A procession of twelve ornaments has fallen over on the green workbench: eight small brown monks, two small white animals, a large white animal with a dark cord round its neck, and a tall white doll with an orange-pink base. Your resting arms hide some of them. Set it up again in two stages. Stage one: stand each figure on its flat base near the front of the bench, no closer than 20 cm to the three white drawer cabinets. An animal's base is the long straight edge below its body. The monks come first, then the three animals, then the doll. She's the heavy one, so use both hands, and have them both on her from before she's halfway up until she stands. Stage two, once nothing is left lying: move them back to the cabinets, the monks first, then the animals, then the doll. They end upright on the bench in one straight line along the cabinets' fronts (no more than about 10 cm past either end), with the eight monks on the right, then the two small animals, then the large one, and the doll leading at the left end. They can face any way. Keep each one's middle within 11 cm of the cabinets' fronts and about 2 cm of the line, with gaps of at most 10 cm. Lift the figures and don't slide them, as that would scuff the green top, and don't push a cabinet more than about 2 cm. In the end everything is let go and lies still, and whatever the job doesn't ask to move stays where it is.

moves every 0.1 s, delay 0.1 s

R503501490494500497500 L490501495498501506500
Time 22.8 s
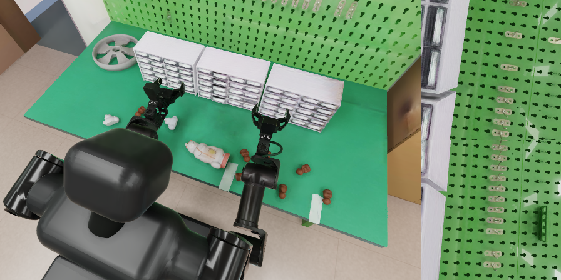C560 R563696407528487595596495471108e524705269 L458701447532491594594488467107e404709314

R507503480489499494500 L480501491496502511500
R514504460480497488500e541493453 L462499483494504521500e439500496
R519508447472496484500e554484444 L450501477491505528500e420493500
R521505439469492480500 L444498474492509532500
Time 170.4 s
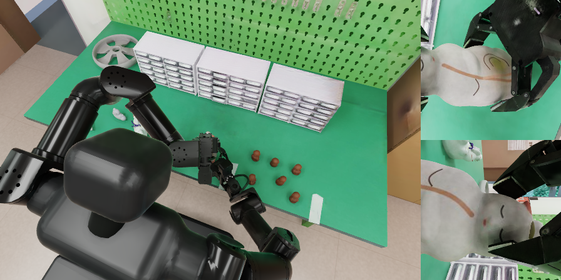C560 R491740375445502583583500555097e546696262 L496717373503579562400501504060e431627363

R492503497500498499509 L495506501500499501521
R498503499 L494504502500499502506
L496502501
L497501501
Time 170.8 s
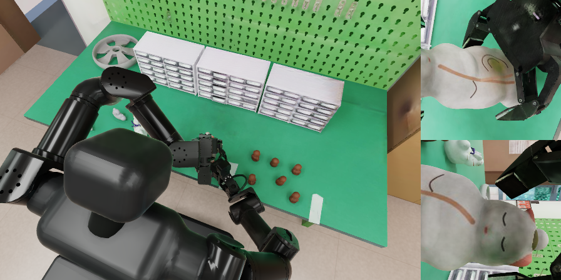C560 R489740374443503582582500557106e545696262 L495718373502579561400500503081e431628363

hold
R504500492 L498493495
R509499485 L499485489
R518499474 L500472480
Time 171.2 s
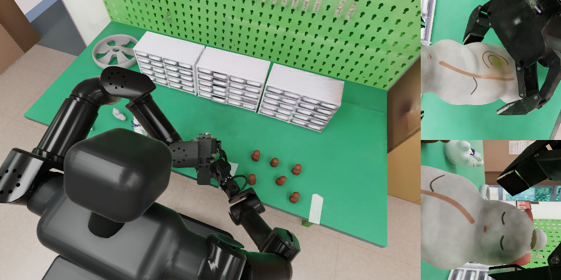C560 R490740371443503582582499557106e548695260 L494716371501579561400499502081e430626363

R525499466 L499464475e495490501
R530499459e526479477 L483469478e483490505
R532499456498501499500e527475477 L464479485
R540493470492506497460 L446485492
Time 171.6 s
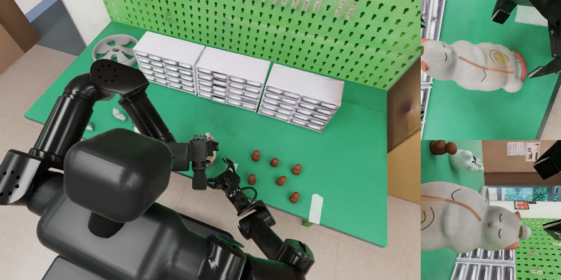C560 R500739356443503582582500557106e556687251 L486704362502579561400500503081e424621364

R547486485487511496460 L437489496
R552484498482517495460 L433491500500497498500
R558486510478522493480 L434490503500494495500
R559491515478523493492e523456497 L443490510500488489500
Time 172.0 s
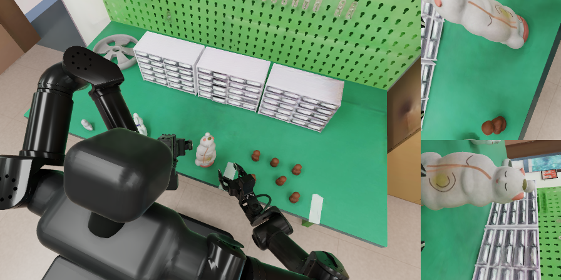C560 R521737354466531589594508533060e568672243 L461700362504579561400505499081e409615366

R559497517479523493500e515469506 L452489515500482485500
R554508519481522493500 L463493514500484487500
R550513521484522493500 L472496510500487489500
R532514520490514496500 L470496512500485486500e444537503
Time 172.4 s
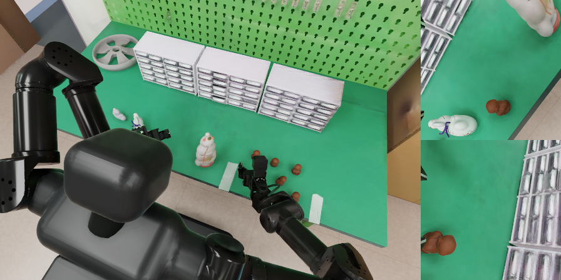C560 R544742359501560580600503497058e572663246 L447695367507577563406526479081e390616366

R516509519496507498500 L460501517498480484500
R507505511499503499500 L448502523497474478500e404552478
R501500505 L443501525497472475500e397549458
R502498502 L448501522497474476500
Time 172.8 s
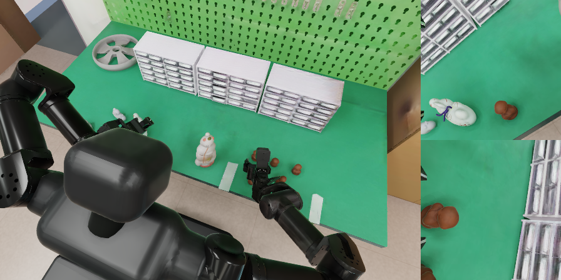C560 R548745363506563578600501491058e571666250 L429694377510576565430551451081e362631358

R502498502 L454500518497476477500
R502498502 L466499514499482481500e447525441
R502498502 L474498510500487486500e465514452
R501498501 L484499505499492492500
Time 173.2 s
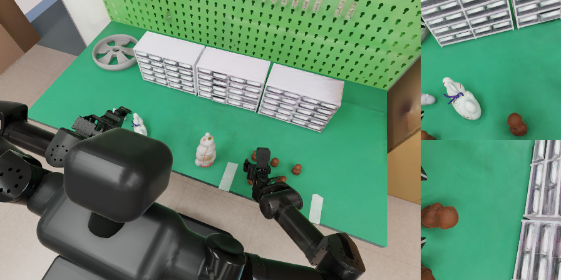C560 R548745364506563578600501491058e571666250 L414695383513574565461565434081e337642339

L493497503500496496500
L497497503501498497500
L497498502
L497498502500499498500
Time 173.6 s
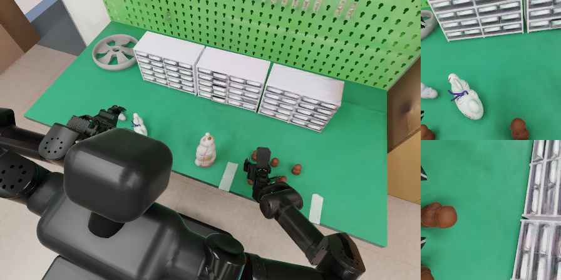C560 R548745364506562578600501491058e571666250 L412695384513574566467566432081e333643332

L498498502500498497500
L498496503501498497500
L498497502501498497500
L497497502501498497500
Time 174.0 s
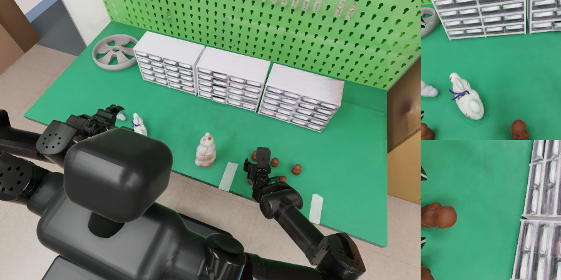C560 R548745364506562578600501491058e571666250 L410696384513575565471566431081e332643329

L498497503501498497500
L494499504500496495500
L490499506500494493500
L474500514499487485500
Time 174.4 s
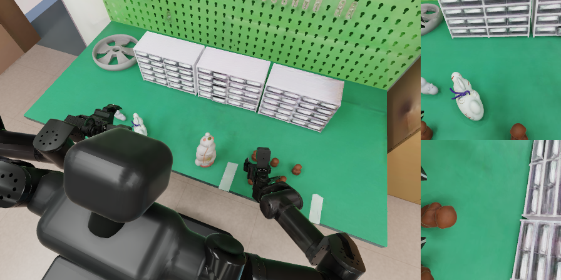C560 R548745364506562578600501491058e571666250 L407696385515574566479567429081e329648319

L461503521498481479500
L449503528498474474500
L447505529498473471500
L445508530498472470500
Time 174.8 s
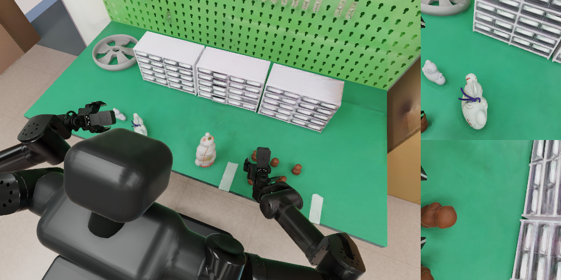C560 R548745364506562578600501491058e571666250 L390700394520572566525562425081e329664297

L444511530497473470500
L445513530496474470500e525539489
L445515530495474470500e523532503
L444517529495474471500
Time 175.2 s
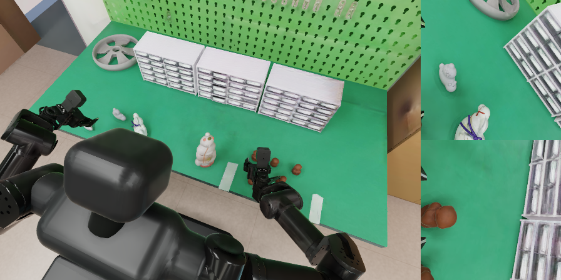C560 R548745364506562578600501491058e571666250 L368707405525568568572534440081e339682289

L445520528495475471500
L458517523496481477500
L469512518497486483500
L485504510499493491500
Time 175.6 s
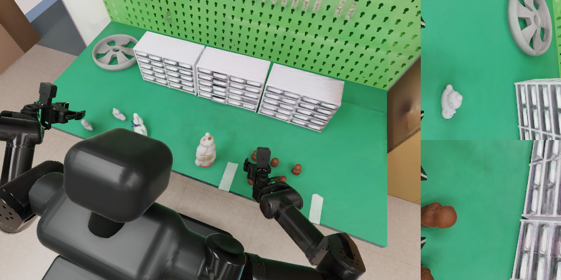C560 R548745364506562578600501491058e571666250 L351715413528565571592502462081e346690294

L495499504500498497500
L500498501
hold
L499498501
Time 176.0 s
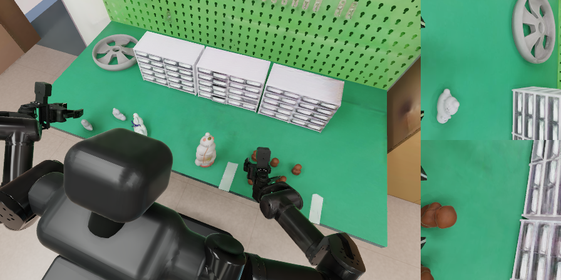C560 R548745364506562578600501491058e571666251 L349716414528564571593499464081e347691296

L499498501
L500498501
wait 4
R504504508500501499500
R508508516500502499500
R507515525
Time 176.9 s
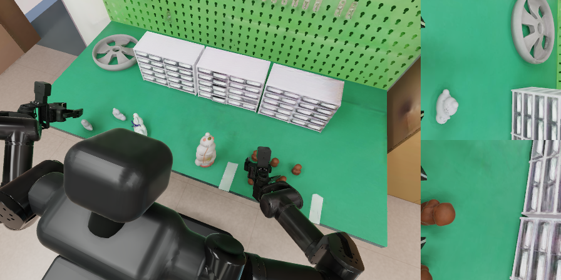C560 R550746366509562578599500489058e570668253 L349715414528564571593499464081e347691296

R505520530501501500500
R501516523
R498511515
R499506509
